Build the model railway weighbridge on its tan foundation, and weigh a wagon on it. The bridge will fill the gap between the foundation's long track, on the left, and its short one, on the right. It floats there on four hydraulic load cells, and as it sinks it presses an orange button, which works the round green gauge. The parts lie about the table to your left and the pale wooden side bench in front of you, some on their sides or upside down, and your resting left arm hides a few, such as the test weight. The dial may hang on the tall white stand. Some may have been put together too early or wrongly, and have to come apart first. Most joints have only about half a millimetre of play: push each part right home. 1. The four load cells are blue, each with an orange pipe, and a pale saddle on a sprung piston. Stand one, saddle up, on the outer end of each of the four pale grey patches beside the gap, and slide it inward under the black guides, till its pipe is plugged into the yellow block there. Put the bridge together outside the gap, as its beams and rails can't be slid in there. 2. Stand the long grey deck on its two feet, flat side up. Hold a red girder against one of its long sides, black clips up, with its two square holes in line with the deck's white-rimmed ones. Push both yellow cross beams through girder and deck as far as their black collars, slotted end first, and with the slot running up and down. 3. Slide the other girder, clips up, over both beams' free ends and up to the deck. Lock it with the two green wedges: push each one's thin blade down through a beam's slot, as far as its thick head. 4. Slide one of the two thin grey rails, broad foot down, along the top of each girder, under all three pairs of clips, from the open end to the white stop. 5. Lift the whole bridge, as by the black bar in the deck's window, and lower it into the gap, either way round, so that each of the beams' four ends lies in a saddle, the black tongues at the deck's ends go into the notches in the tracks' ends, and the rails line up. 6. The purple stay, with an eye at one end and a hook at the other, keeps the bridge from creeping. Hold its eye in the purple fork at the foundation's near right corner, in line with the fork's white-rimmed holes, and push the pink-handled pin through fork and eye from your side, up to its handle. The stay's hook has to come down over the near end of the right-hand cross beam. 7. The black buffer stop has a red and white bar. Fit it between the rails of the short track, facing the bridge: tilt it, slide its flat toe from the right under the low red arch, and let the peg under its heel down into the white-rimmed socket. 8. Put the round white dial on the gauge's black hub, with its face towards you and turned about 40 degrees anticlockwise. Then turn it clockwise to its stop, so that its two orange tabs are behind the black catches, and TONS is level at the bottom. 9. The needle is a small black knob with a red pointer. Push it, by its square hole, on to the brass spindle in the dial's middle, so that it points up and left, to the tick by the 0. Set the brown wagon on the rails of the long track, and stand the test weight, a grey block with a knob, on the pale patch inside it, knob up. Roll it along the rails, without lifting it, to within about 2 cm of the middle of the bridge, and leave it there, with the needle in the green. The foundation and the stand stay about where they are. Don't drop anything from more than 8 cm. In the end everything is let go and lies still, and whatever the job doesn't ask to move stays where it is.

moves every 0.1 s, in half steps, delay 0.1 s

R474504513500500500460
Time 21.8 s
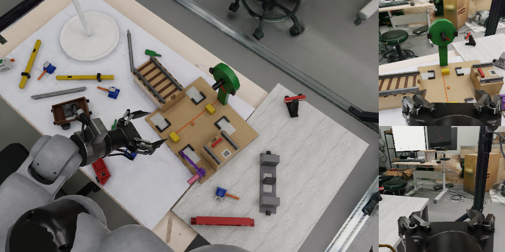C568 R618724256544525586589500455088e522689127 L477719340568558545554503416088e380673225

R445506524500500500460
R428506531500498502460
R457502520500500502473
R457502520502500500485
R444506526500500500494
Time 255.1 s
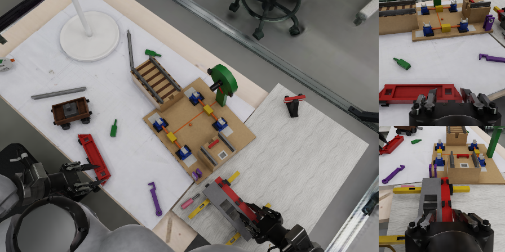C568 R531745286451562561576497564029e550708155 L433749314562571533548499412045e370633223

L503512504
L501506504
hold
L500500502500500500460
L500500502500500500460
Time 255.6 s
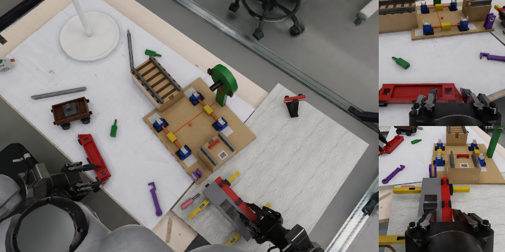C568 R531745286451562561576497564029e550708155 L434751314562571533548499412039e370634223

L500500502500500500467
L500500502500500500478
L500500502500500500478
L500500500500500500478
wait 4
L500470500
L500438502502502502490
L503446508514514508490
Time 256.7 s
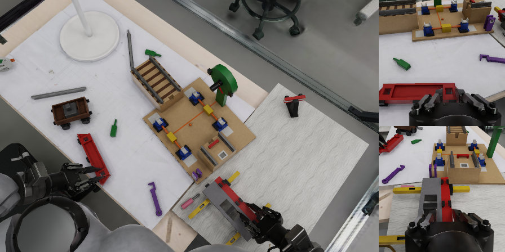C568 R531745286451562561576497564029e550708155 L434747314562572532548499412024e370633223

L508468511520524513490
L511484514520526513490e503512491
L511494514523528514490e503522493
L513496518524526512490
L513496516522526512490
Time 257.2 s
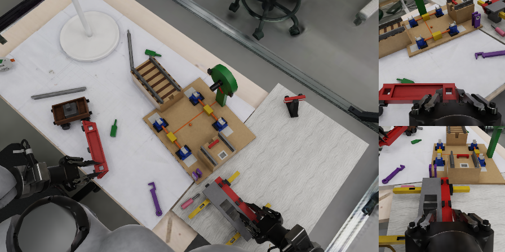C568 R531745286451562561576497564029e550708155 L435742317560573532527519406024e371630221

L513498516523528514490
L513496516523528514490
L513496516522526512490e498518502
L513498516522526512490e500518500
L513498518524526512490
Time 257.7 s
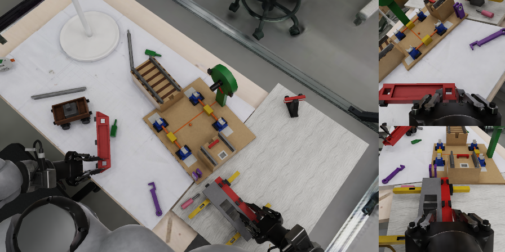C568 R531745286451562561576497564029e550708155 L437742320557575532499540408024e370633223

L515496516522528512490
L515498514522528512490
L515498514523526514490
L515498514522526512490
L516498511522528512490
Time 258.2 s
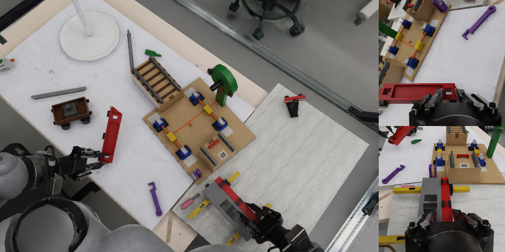C568 R531745286451562561576497564029e550708155 L439743323555576534471556422024e369636225

L512500512520526513490
L514498512520526513490
L516498511522528512490
L516498511522528512490
L514500512520526513490
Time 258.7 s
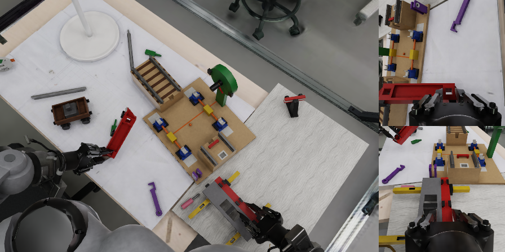C568 R531745286451562561576497564029e550708155 L442743326553576536446564445024e369639227

L514500512520526513490e492496524
L516500511520528513490e490492526
L514502508521528515490
L512502508521526515490
L514500510520526513490
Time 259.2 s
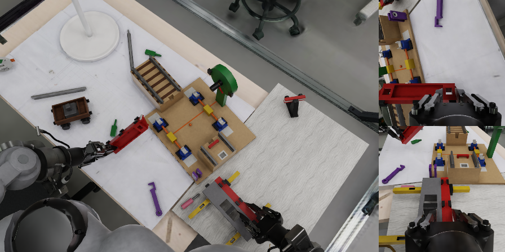C568 R531745286451562561576497564029e550708155 L444744329552576539427563473024e367639232

L514498512522528512490
L512500512522528512490e492492526
L510502510521526515490e491490530
L508504509519526515490
L512502508520526513490
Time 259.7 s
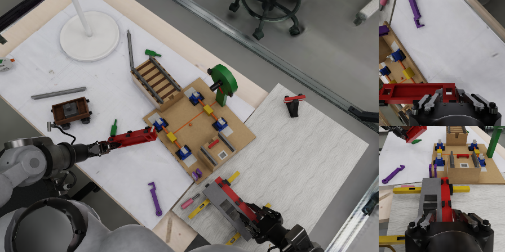C568 R531745286451562561576497564029e550708155 L446744332552575541416555505024e365638237

L510504510521526515490
L510504509521526515490
L510502510520526513490
L508504509519526515490
L508504509521528515490
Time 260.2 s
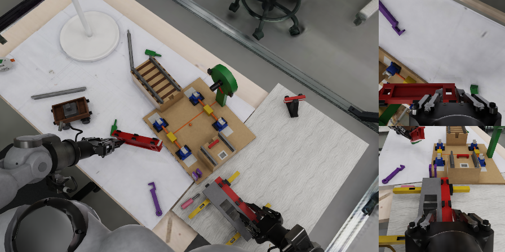C568 R531745286451562561576497564029e550708155 L448745336552573544415539536024e364637243

L510504509521528515490
L507506507521526515490
L510502509521526515490
L508504509519526515490
L508504511521526515490
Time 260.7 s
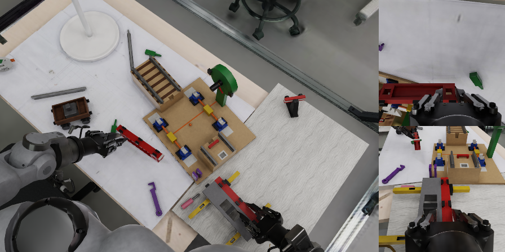C568 R531745286451562561576497564029e550708155 L450746338553572546423517562023e363635250

L508504509521526515490
L505514503514518510490
L502520502507510505490
L500522500503506504490e500502526
L502516502502504502490e500500522
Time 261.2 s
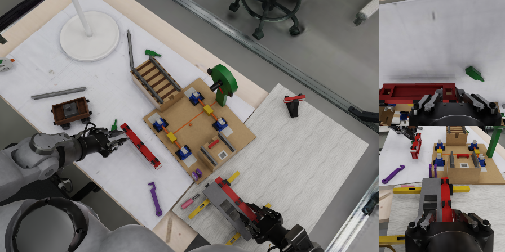C568 R531745286451562561576497564029e550708155 L451749340554570546434501575023e362635257

L502512500502504502490
L500512500
L502510500
L502512500
L502510500
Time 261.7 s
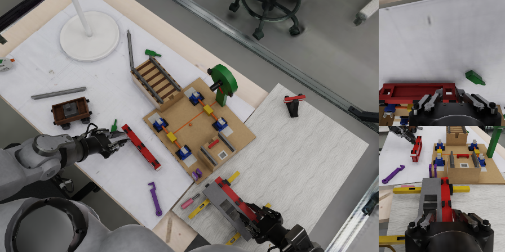C568 R531745286451562561576497564029e550708155 L451752340554570546435500576023e362635260

L500506500
hold
hold
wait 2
L502500500500500500514
L502500500500500500514
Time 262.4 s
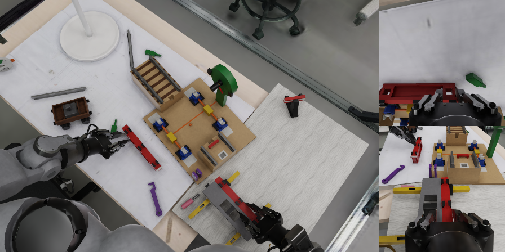C568 R531745286451562561576497564029e550708155 L451753340554570546435500576024e362636261

L502500500500500500512
hold
hold
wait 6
L481474485498498500500
L464448470496496501500
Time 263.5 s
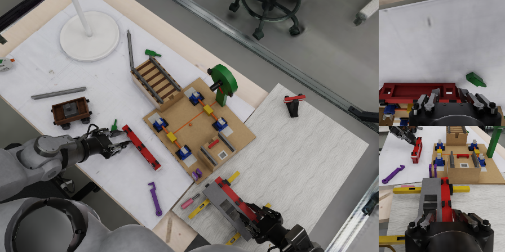C568 R531745286451562561576497564029e550708155 L451752340554570546435500576036e362635260

L474444478486484502500
L497450492478474504500
L514454500478474502500
L516462499478474500500e502522475
L515470504478474500500e500530490
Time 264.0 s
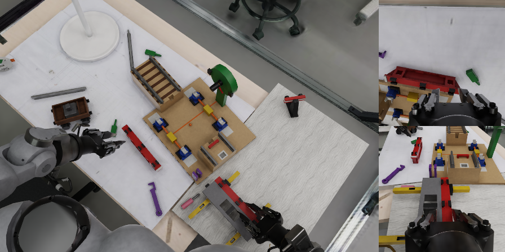C568 R531745286451562561576497564029e550708155 L448742335544580542422511561036e363629251

L517474507478474500500
L515482506478474502500
L517486505478474502500e495498556
L517490505478476502500e497480576
L511496502476476504500
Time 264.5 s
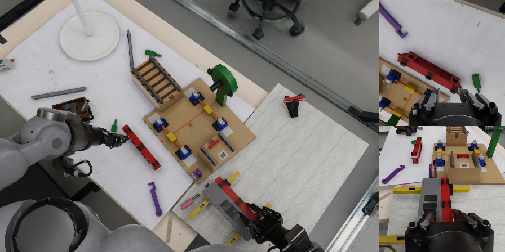C568 R531745286451562561576497564029e550708155 L451738335533589532409521535036e362634256

L511496502476474504500
L511494504478474502500e506488570
L511494506478474502500e508482570
L505500505476474504500
L507500507476472504500
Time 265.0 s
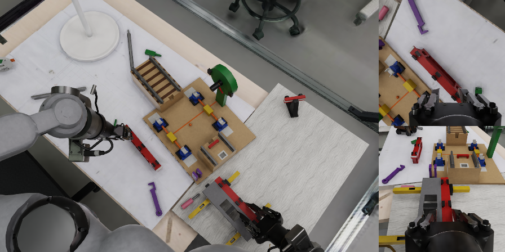C568 R531745286451562561576497564029e550708155 L454737334524596516403524506036e364632274

L507498507476472504500
L510498509476472502500
L510498509478472502500
L508498509478472502500
L509500507476472502500
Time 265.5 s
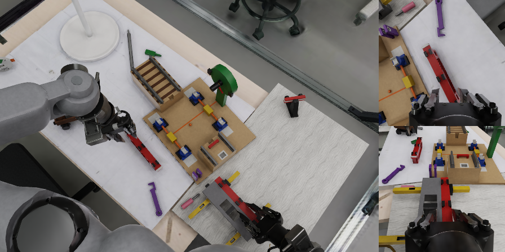C568 R531745286451562561576497564029e550708155 L457737333520598498405519476036e367632288

L508500509476472504500
L510500509476472504500
L510498509476472502500
L507498507476472502500
L507500507476470504500
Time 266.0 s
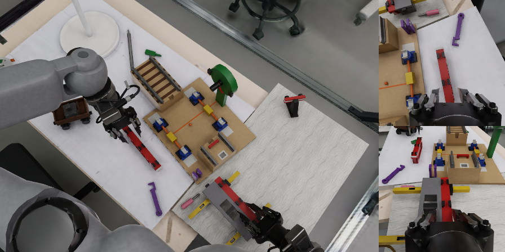C568 R531745286451562561576497564029e550708155 L460737333521596480414508449036e372632299

L507500505474470504500
L501500506486484502500
L497502509
L498502502
hold
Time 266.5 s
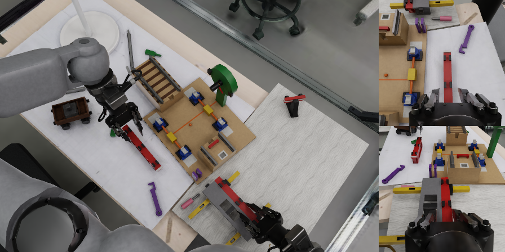C568 R531745286451562561576497564029e550708155 L461737334522593471423499437036e375632304

L502516498
L505528495
L503530491
L501524494
L499514496
L499512496
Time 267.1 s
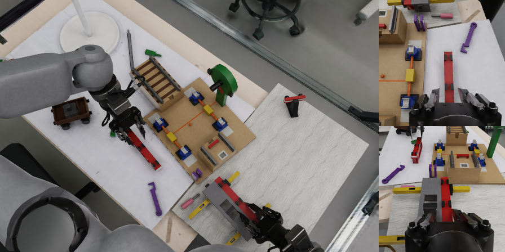C568 R531745286451562561576497564029e550708155 L462742333523593471423499437036e376632306

L502512498
L501514496
L502514498
L499514496
L499512496
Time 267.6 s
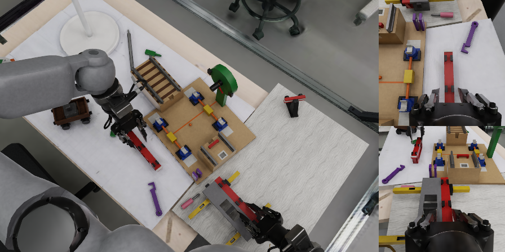C568 R531745286451562561576497564029e550708155 L463745332523593471423499437036e377631308

L500508498
L498504500
hold
L498502500500500500464
L498502500500500500464
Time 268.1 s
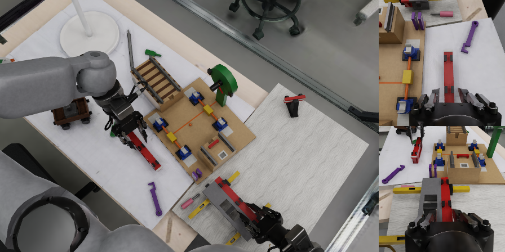C568 R531745286451562561576497564029e550708155 L463746331522593471423499437030e377631308

L498502500500500500476
L498502500500500500483
L498502500500500500482
L498502500500500500482
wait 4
L498478500
L500452500
L513430496
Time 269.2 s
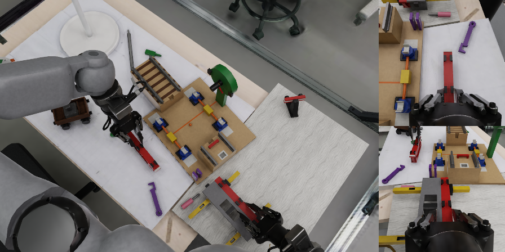C568 R531745286451562561576497564029e550708155 L462744331521593470422498437019e376631307

L520424486
L528422471
L536420461
L539420455
L537420455
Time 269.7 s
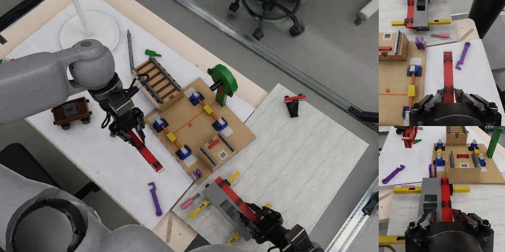C568 R531745286451562561576497564029e550708155 L467725324522593470423497436019e372633300

L522450474
L511482494
L502496500
L502496500
L502496500
L502496500
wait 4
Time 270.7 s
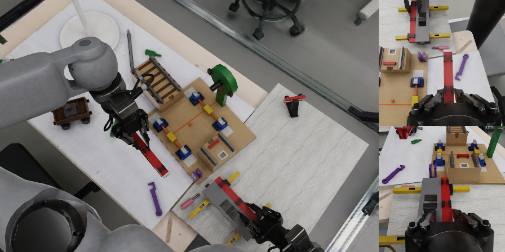C568 R531745286451562561576497564029e550708155 L470717320522593471422499437019e372634299

L508500497e503500506
L529500489497504494490e509498519
L558502474496510489490e521494537
L582502458493514485490e531492552
L600500434491516483490e542490566
L610496418488518480490e554486576
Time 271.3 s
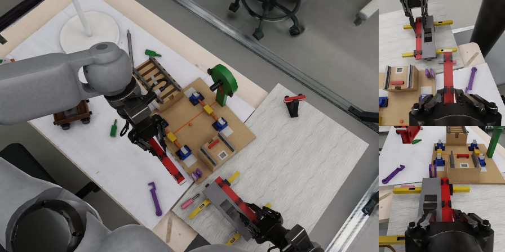C568 R531745286451562561576497564029e550708155 L485717313529589466419504442019e377633307

L613494400484520480490e567482582
L608494384481518483490e580476588
L598494374481516485490e592468586
L581496370482512489490e603460580
L562500366479510495490e614456574
